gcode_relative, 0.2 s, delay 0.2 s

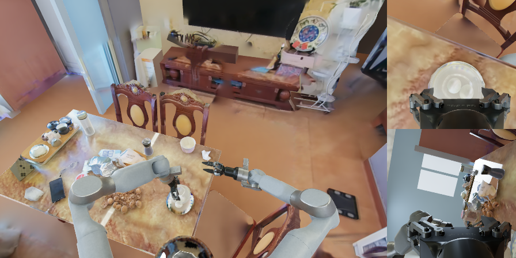R 574 -96 299, 32 95 -4, 21 -11 -97, 100. L 514 34 115, -1 -31 -95, -100 -3 2, 97. Camera -50 -9 1263, 68 -4 -73, -4 -100 1

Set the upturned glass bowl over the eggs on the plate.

T1 G91 G1 X0.0 Y0.0 Z0.0 A0.0 B0.0 C0.0 S101.7
T2 G91 G1 X-1.9 Y-0.3 Z-6.0 A0.3 B0.1 C0.0 S75.2
